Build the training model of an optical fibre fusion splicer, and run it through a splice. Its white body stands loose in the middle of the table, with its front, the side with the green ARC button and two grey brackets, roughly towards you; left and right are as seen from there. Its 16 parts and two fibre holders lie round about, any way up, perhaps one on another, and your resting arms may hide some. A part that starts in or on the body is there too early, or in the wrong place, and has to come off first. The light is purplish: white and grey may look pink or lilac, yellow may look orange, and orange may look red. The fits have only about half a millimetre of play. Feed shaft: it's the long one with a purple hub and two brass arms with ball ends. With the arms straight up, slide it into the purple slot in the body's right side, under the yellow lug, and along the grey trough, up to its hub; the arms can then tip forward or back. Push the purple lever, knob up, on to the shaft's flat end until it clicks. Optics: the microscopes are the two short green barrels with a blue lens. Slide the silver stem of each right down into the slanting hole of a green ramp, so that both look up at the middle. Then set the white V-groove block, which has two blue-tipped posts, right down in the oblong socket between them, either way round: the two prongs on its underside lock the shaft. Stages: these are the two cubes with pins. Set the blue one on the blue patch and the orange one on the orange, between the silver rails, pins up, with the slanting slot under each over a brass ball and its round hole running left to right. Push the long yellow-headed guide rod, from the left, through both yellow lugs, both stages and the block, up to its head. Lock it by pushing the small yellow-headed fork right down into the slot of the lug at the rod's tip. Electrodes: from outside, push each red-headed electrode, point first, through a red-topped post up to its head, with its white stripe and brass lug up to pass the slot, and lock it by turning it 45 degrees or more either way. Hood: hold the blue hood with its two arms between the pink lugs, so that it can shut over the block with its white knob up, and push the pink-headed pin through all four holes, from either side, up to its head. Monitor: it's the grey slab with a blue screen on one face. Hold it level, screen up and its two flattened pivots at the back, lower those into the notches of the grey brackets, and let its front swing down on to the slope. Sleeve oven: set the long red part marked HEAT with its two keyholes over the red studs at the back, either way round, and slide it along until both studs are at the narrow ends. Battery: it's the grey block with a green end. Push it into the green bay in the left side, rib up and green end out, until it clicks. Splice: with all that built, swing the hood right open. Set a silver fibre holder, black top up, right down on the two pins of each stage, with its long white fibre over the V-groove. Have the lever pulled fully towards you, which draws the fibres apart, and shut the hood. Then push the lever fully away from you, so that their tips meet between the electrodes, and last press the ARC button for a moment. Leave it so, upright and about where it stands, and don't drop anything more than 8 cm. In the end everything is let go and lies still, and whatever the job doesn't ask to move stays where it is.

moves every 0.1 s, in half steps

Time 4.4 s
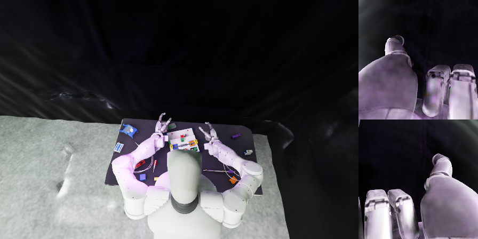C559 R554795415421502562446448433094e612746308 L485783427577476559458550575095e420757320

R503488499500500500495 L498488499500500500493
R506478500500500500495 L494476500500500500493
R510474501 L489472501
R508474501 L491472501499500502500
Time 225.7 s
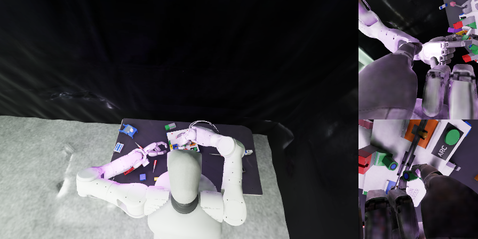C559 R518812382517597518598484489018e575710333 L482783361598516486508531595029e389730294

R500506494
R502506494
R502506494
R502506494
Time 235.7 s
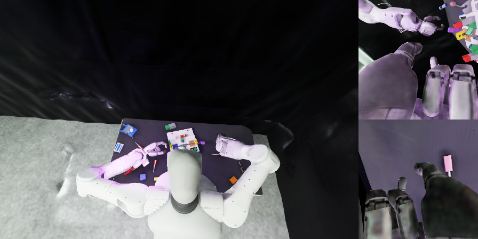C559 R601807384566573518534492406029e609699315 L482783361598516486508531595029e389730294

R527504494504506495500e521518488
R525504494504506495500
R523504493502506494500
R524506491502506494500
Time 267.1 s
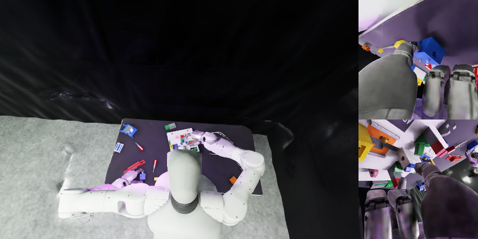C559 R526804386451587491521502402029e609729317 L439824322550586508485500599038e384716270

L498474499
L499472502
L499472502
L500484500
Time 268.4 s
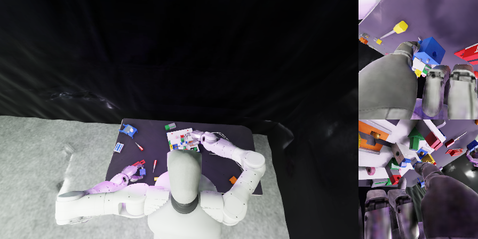C559 R524801386448585491515498401029e610728317 L440815329550586509482500598038e385713265

R494488498495508502500 L504488525499496497500
R496490501497506501500 L504490520
R496492501497506501500 L504492520
R494492498495506502500 L505490523501496498500
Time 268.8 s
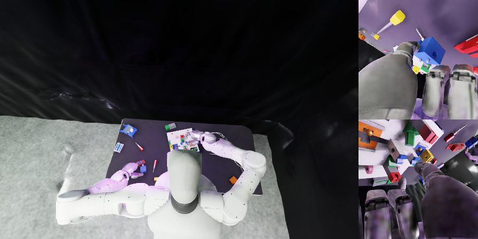C559 R523800386447584491510496401029e611728316 L440813333551586510481500598038e385713265

R494492498495506502500 L506490525
R494492500497508503500 L506490525500498500500
R494492500497508503500 L506490527498496499500
R494492498495508502500 L506490525
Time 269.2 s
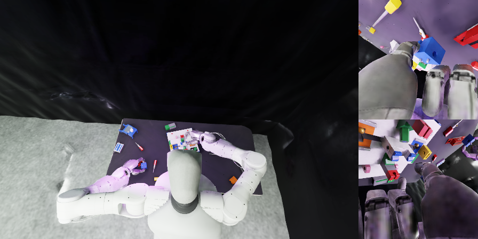C559 R521797386444582492504493400029e611728316 L441810340551585511478501597038e385714266

R494492498495508502500 L504490525501498498500
R496494499497504503500 L504492520
R496494499497504503500 L506492521501496498500
R494494498497508503500 L507492523
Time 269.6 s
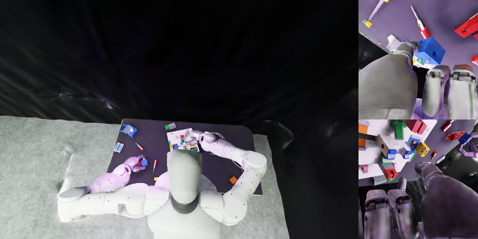C559 R520796385442581492500490401029e611728316 L442809344552585512476501597038e384716268

R494496498495508502500 L508490526498498499500
R494496500495506502500 L508490526498496499500
R494494500497506503500 L508492526
R492494497497508503500 L508492526501498498500
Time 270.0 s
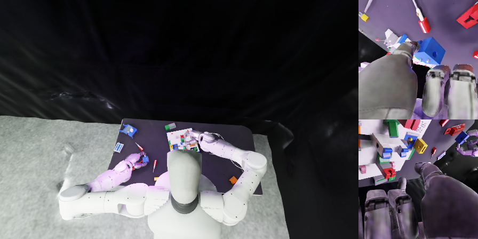C559 R519795385440580492494486401029e611728316 L444807350552584513474502596038e384717270

R494494498495508502500 L506490525501496498500
R496496499496506501500 L506492519
R494498498497506501500 L508496520499498497500
R492496499497506503500 L511496525
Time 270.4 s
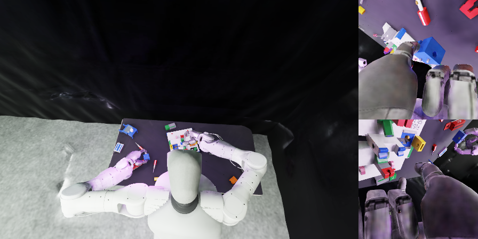C559 R518794385439579493490483402029e611728316 L446805355553584513472503596038e384719272

R494496500495506502500 L512494525499498497500
R494496498497508503500 L511494525
R492496497497508503500 L511494525501498498500
R494496498495508502500e496484507 L512494525501496498500
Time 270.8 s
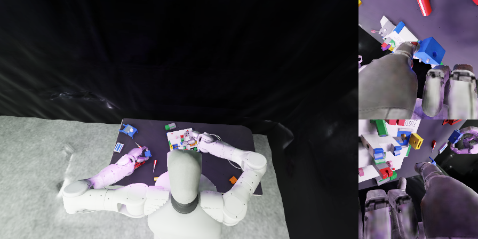C559 R517793385437577494485481403029e611729316 L448804359554583514471503596038e384721275

R494494500495508502500e495482509 L512494525
R495494502 L508496520
R494498498497504503500 L511498518498498499500
R494498498497508503500 L514498522
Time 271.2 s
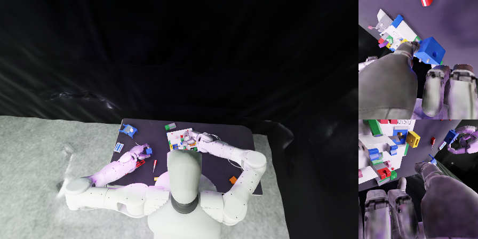C559 R516792384435576495480477405029e610726317 L450803365554583514469504595038e385723279

R494498498497508503500 L515496524499498497500
R492496499495506502500e493482508 L515496524
R492498499495508502500e490476511 L518496523
R492494499497508503500 L518496523499498497500
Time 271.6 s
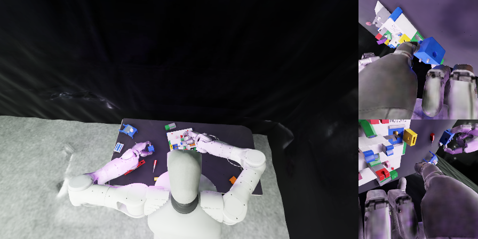C559 R514791384433574496475473407029e609724319 L453803370555582514467505594038e386725284

R494496498497506503500 L515498524
R496498501497506503500 L511498518
R494500498497506503500e490482509 L513498517
R492500497497506503500e488476511 L518498521
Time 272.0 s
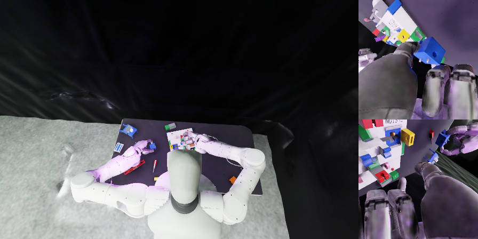C559 R513791384431573498471470409029e608722319 L456802374555582515467506594038e387727288

R493496502497506501500 L521498520499500497500
R494500500495508502500 L519498519
R492500497495508502500 L518498521
R492500497497506503500e488478511 L520498522
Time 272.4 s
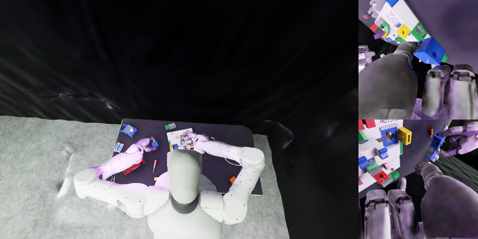C559 R512791384430572499467467412029e607722320 L460802378556582514467506594038e388728292

R494500500497506503500e485472512 L520498522501498498500
R494496500497506501500 L516498516
R494500498497506501500 L516498514
R494502500497506503500 L519498517
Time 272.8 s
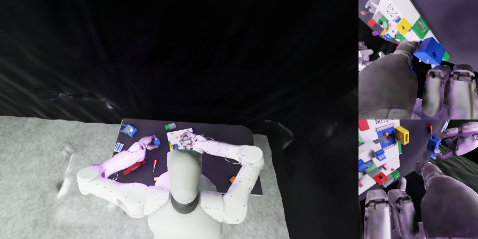C559 R511791383429570501463464414029e604718322 L464802382557581515466506594038e390730297

R494502500495508502500e484478509 L523498518
R494502498495508502500e479470512 L523498518498502499500
R492498499497506503500 L521498518
R492502499497506503500 L521498518
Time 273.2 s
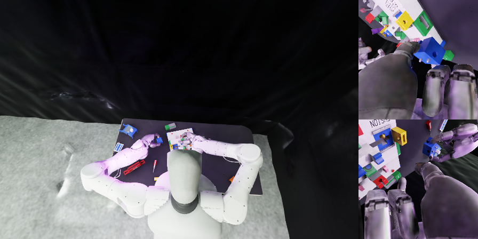C559 R510791383427569502460460418029e602714324 L468801386557581514467507594038e392732301

R494502500497508503500 L523500518
R496502499497506501500e482476509 L519500513
Re480468510 L520500511500502500500
L523500512
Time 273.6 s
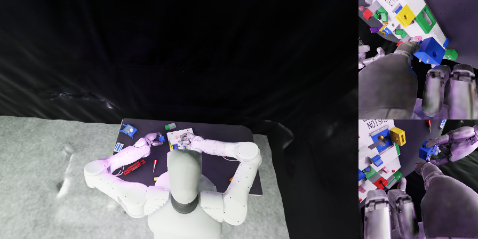C559 R509792383427568504457458420029e599711325 L473801389557581513468507594038e394733306

L526500511501502503500
L526502511e516496527
Re485480506 L525502513500504500500e516494527
Re483474507 L526498515
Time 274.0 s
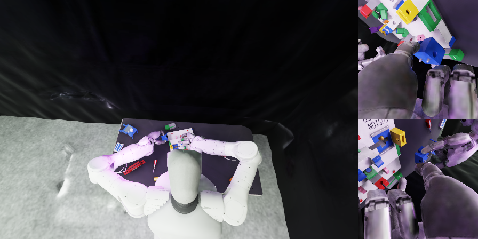C559 R509792383427568504457458420029e598710325 L478802392556582513469506595038e398733311

L528500512501502503500
L520500509
L520504503501502503500
L523508500
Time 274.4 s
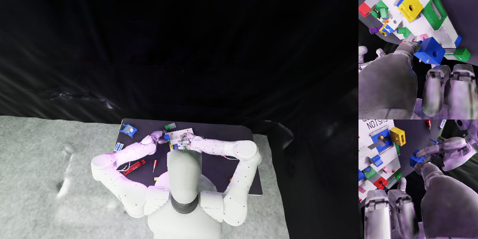C559 R509792383427568504457458420029e597708326 L483802393555583513470505595038e400734314

Re486484504 L526510498501504503500
Re486482504 L526510498501504504500
L528510499501504504500
L528510499
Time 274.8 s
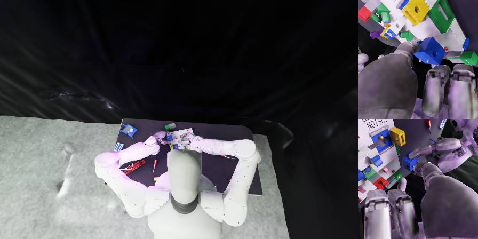C559 R509792383427568504457458420029e595706326 L488804393553584512473504596038e404735318

L526510498503502503500e519492524
L520508498e516488520
Re490488503 L519506494501502503500
Re489488502 L519508487501502503500
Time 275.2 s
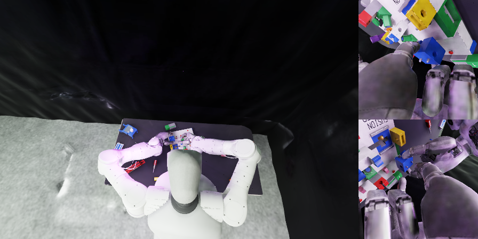C559 R509792383427568504457458420029e594705326 L492806392551585512474502597038e406734321

L520508486501502503500
L520510486501502503500
L517508487
L515508488501502503500
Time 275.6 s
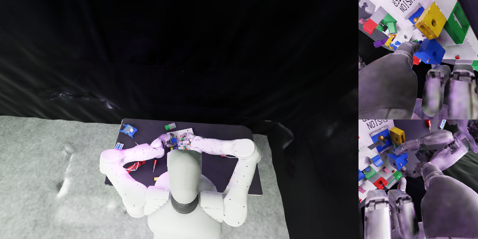C559 R509792383427568504457458420029e594704326 L496808389550586512476500597038e408735322

L511506493e510488514
L507502492e507484511
L506498489
Re491492501 L505500487
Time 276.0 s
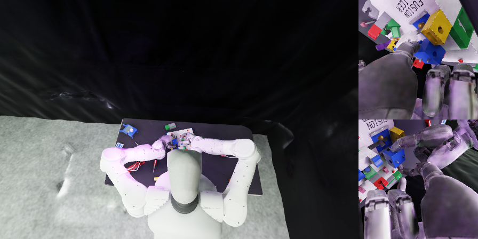C559 R509792383427568504457458420029e594704326 L498809386549586512476500597038e409734324

Re491490501 L504500489
L503502491
L503502491
L502502494e506484508
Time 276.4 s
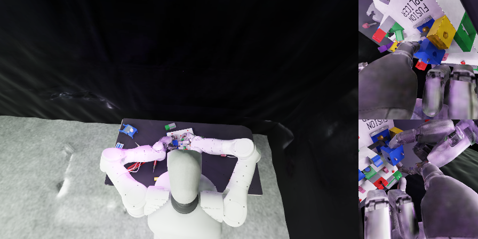C559 R509792383427568504457458420029e593703327 L499809384549586512476500597038e409734324

L500500494e507480511
L504498495
L502500494
L503500492
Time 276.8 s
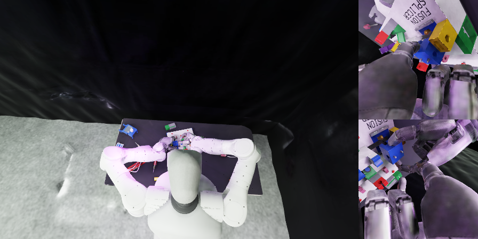C559 R509792383427568504457458420029e593703327 L499809383549586512476500597038e410731325

L503500492
L500500494e508484509
L502500494e508482509
L504498495
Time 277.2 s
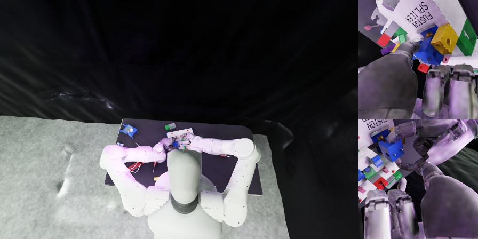C559 R509792383427568504457458420029e593703327 L499810382549586512476500597037e411729326

L503500492
L503500492
L502500494
hold
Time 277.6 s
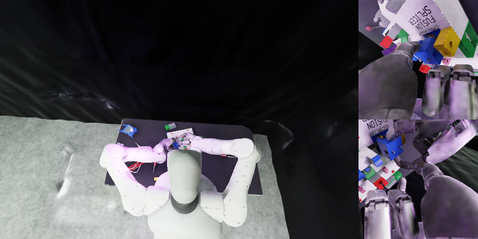C559 R509792383427568504457458420029e593703327 L500810380549586512476500597037e412728327

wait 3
L500502500
L500506500
L498508499
L499506497e511484510
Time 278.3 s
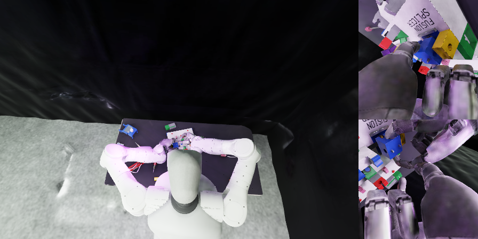C559 R509792383427568504457458420029e593703327 L499811380549586512476500597037e412728327

L500504500e516480514
L503502503
L502506501
L501506498
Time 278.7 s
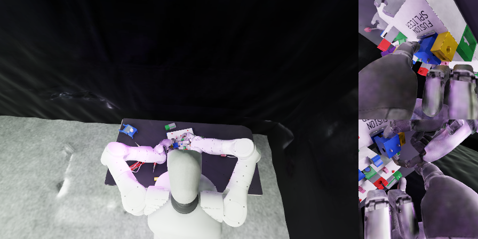C559 R509792383427568504457458420029e593703327 L499812380549586512476500597037e414726329

L501506498e515484511
L500506500e520480515
L502504501
L502506501
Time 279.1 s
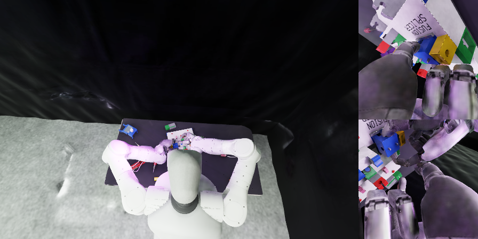C559 R509792383427568504457458420029e593703327 L499813380549586512476500597037e417724331

L502506501
Le512488508
Le512486508
hold
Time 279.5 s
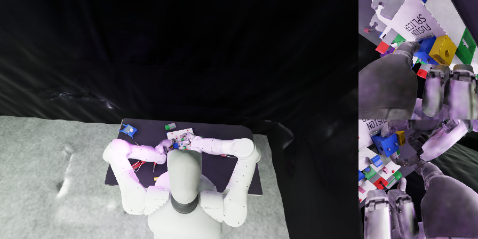C559 R509792383427568504457458420029e593703327 L500813380550586513476499597037e418722332

hold
hold
L501502498499502502518
L501502498499502502518
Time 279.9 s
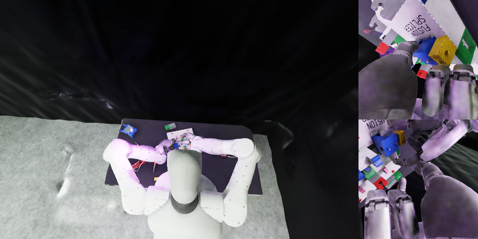C559 R509792383427568504457458420029e593703327 L500814380549586512476499597045e419722332

L500502500500500500507
L500500500
hold
hold
L494490500
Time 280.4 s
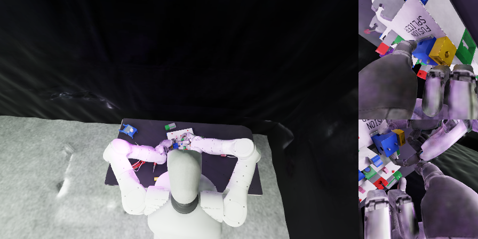C559 R509792383427568504457458420029e593703327 L500814380549586512476500597049e419722332

L488480498
L490486499
L490486499e504472501
L487480495e504462501
